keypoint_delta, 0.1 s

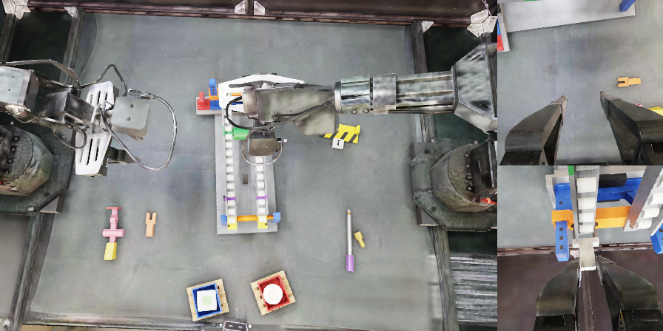R 25 644 368, -4 81 59, -100 -2 -5, 15. L -192 611 217, 40 91 -2, -3 -1 -100, 35. Camera 784, 1 96 29, 100 -1 0

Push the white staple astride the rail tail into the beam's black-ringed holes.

R500507501485500499515501500 L500500500500500495500500504
